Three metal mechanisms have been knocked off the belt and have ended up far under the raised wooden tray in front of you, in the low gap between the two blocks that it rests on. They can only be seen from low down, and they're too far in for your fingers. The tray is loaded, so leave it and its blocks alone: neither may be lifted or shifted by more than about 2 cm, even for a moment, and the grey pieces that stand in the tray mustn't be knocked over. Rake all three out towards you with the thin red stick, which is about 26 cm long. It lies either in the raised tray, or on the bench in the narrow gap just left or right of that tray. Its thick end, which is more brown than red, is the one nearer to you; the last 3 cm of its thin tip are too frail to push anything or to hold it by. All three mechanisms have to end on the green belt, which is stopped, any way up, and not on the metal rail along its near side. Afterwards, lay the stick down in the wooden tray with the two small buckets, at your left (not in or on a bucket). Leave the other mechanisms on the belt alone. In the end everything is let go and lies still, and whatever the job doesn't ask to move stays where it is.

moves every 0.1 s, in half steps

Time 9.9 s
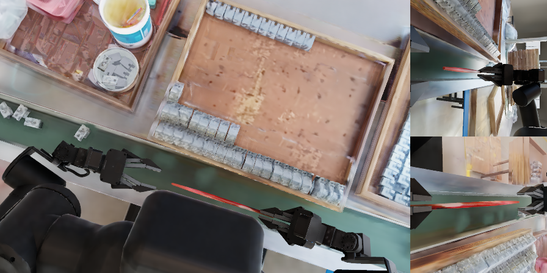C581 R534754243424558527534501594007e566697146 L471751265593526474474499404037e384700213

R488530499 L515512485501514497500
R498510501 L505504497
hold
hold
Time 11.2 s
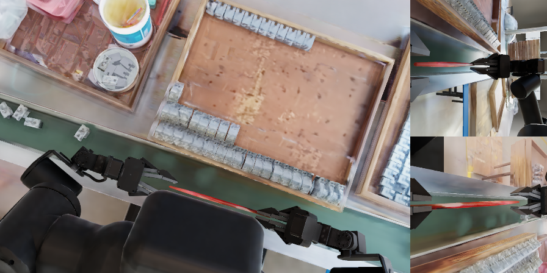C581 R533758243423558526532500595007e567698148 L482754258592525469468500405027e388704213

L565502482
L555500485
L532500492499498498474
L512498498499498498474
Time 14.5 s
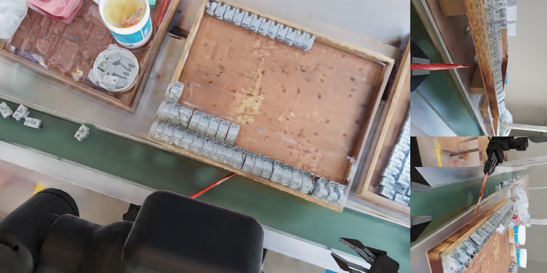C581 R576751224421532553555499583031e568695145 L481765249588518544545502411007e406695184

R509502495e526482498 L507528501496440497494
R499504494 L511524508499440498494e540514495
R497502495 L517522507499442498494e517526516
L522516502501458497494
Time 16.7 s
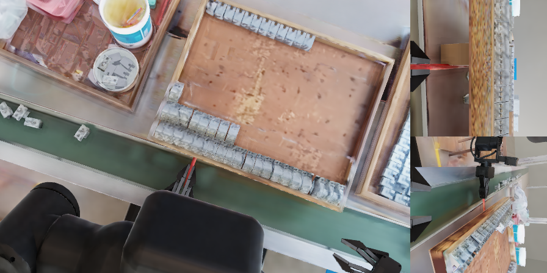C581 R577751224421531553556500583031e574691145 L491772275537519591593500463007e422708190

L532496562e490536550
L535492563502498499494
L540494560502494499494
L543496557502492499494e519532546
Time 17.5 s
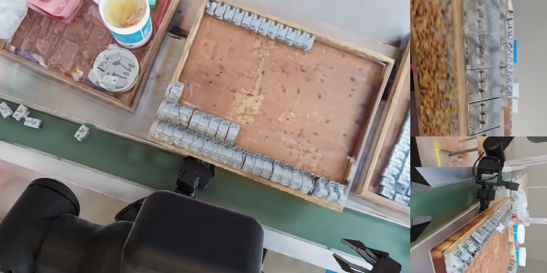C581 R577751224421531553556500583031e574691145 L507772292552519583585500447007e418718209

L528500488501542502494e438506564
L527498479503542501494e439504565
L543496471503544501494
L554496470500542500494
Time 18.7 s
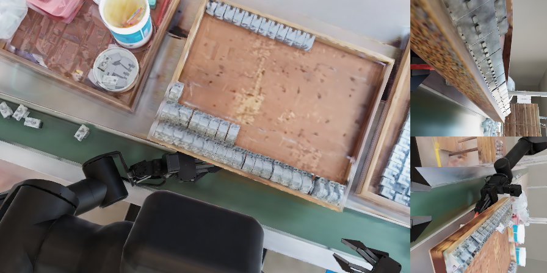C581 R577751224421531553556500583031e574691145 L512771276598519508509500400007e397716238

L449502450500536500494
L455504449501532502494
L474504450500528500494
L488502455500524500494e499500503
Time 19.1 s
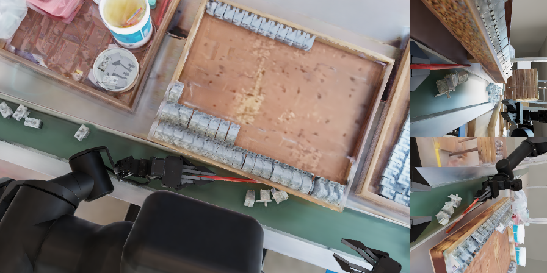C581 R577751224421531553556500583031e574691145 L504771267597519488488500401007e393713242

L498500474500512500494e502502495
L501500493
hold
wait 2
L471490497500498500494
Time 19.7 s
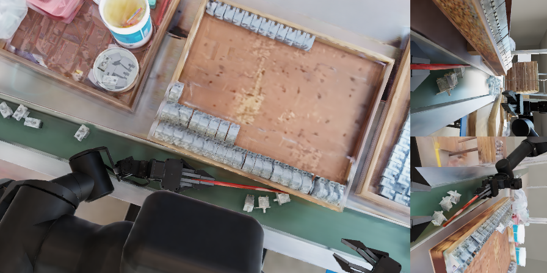C581 R577751224421531553556500583031e574691145 L504771264597519483483501402007e393713242

L444480496500494500494
L408464496500494500494
L392450495498496501494
L393432506500506504494
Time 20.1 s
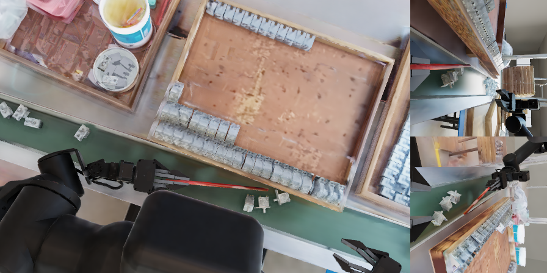C581 R577751224421531553556500583031e574691145 L485762264597519486486500401007e379699243

L404414511500516504494
L414402520503518505494e437378562
L417402523502518508494e453364579
L425406541501510506494
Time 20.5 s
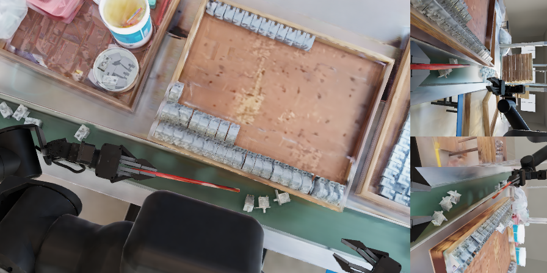C581 R577751224421531553556500583031e574691145 L468743270595523477476500403007e368674257

L429414559502502508494
L439430577500488509494
L445442589499478507494
L445454598498468510494
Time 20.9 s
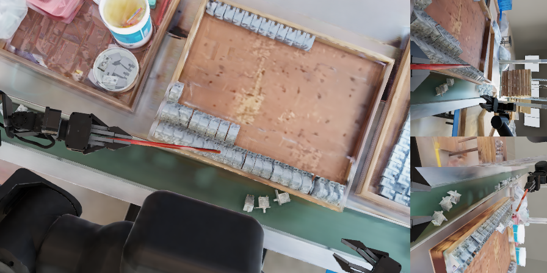C581 R577751224421531553556500583031e574691145 L456727288596526489489499401007e373647278

L448458608500462509494
L434466602498460514494
L418476599494456519494
L399492584491454525494
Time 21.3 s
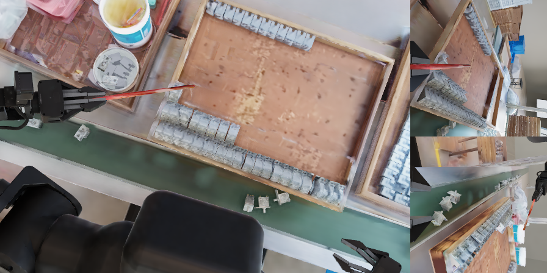C581 R577751224421531553556500583031e574691145 L442721310591537519521497402007e380632284

L391506568488454529494
L382518555485454532494
L379522545484456533494e522448495
L381524548484458533494e521452493
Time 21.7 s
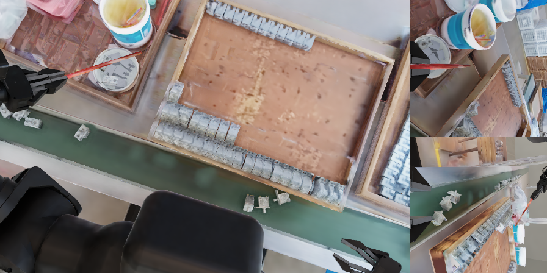C581 R577751224421531553556500583031e574691145 L417725322569559541553496416007e386622286

L385520557485458532494
L420522571489476526494
L452524581491494518494
L483522597495508512494
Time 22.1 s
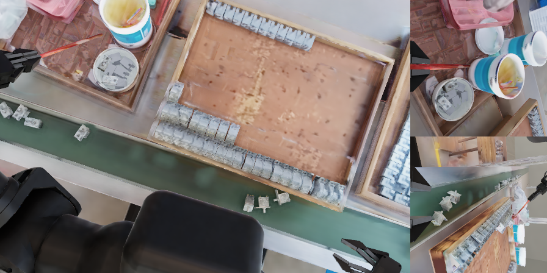C581 R577751224421531553556500583031e574691145 L402731337552573544566499424007e390619288

L502522603497518508494
L510520601498520505494e493542517
L509522595497518504494e490548516
L514518574501510502494
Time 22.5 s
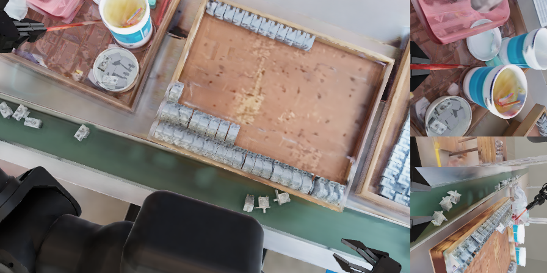C581 R577751224421531553556500583031e574691145 L403735356554576536556500417007e390626292

L517520550503506501494
L520526526
L522528520
L501538502
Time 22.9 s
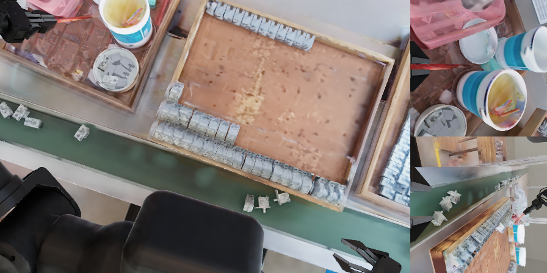C581 R577751224421531553556500583031e574691145 L407740361555576535554500416007e391633295

L477546487
L467556479
L467562479
L471564479e473556487
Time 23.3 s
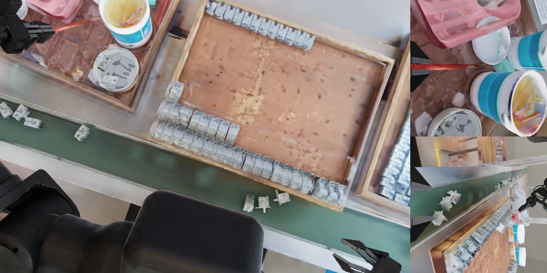C581 R577751224421531553556500583031e574691145 L402751358555575535554500416007e388642295

L472564481e475558486
L477560485
L482556487
L487550489
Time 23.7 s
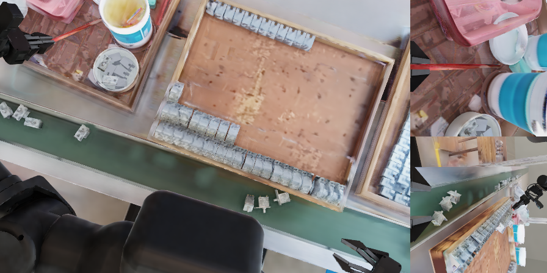C581 R577751224421531553556500583031e574691145 L398760356555575536554501416007e385652293

L490544489
L491540491
L491538491
L494524492
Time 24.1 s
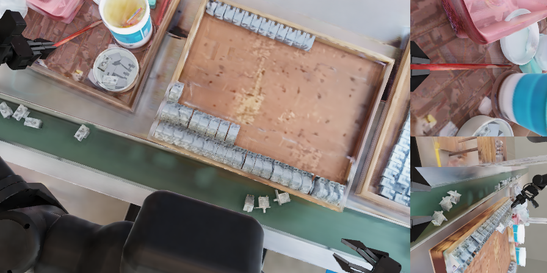C581 R577751224421531553556500583031e574691145 L397768355555575536554500416007e386660293

L496512493
hold
hold
hold
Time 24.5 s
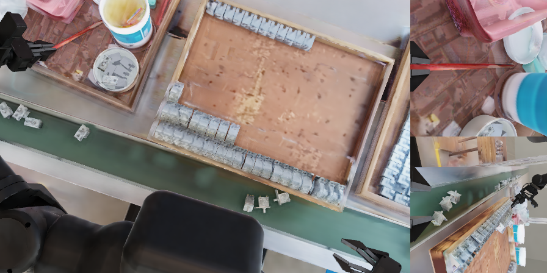C581 R577751224421531553556500583031e574691145 L396769355555576535554500416007e386661293

L497502499499500503516
L496502500499498503516
L487468493498498501513
L478434489
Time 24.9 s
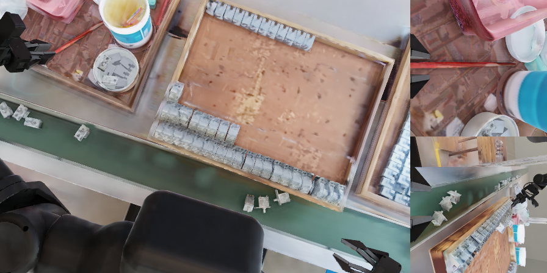C581 R577751224421531553556500583031e574691145 L395766353554577534554499416021e385656292

L471396483502498499510
L475376473502500499509
L483392480504498498512e485402467
L488418486502498499507e493426474
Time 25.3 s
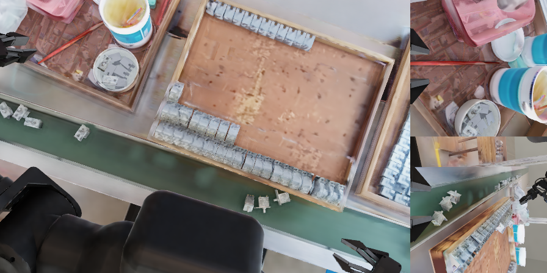C581 R577751224421531553556500583031e574691145 L390746348554577534554499416033e381638288

L497458495
L498484501
hold
hold
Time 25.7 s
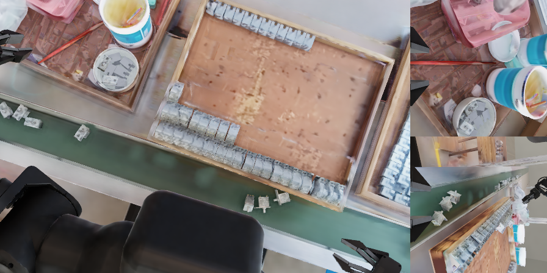C581 R577751224421531553556500583031e574691145 L390743347554577535554499416035e381634286

hold
hold
hold
hold
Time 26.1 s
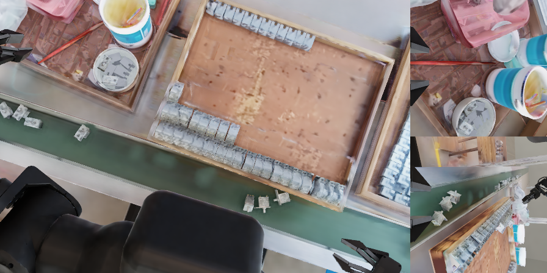C581 R577751224421531553556500583031e574691145 L390742347554577535555499416035e381634286

hold
hold
hold
hold
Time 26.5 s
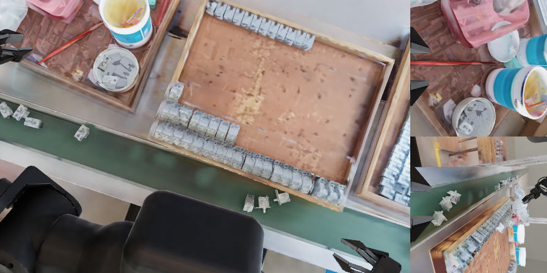C581 R577751224421531553556500583031e574691145 L390742347554577535555499416035e381634286

hold
hold
hold
hold
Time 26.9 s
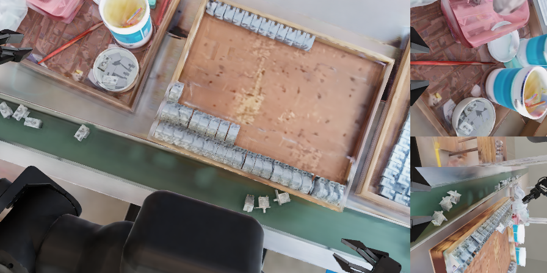C581 R577751224421531553556500583031e574691145 L390742347554577535555499416035e381634286

done
